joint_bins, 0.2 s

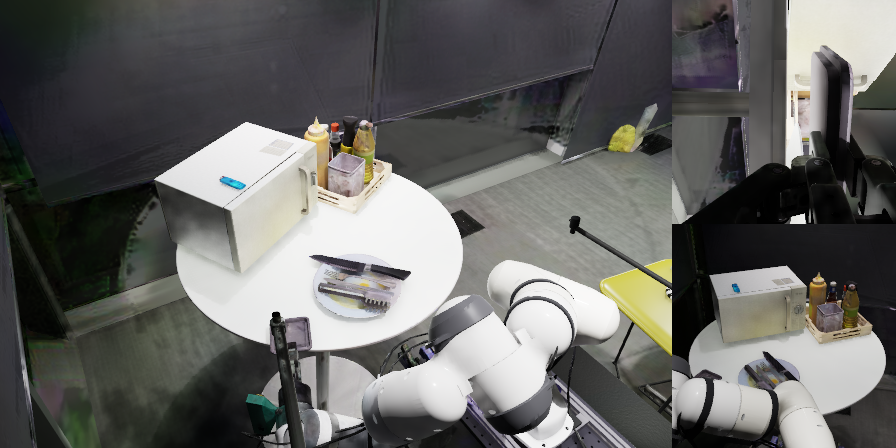R joints -64 -59 143 -109 -52 105 -123, 333 447 26, 92 -39 2, -1 3 100, 14. Camera -372 732 1031, 67 -39 -63, -50 -86 0

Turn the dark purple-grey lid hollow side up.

129 124 128 130 131 129 127 1
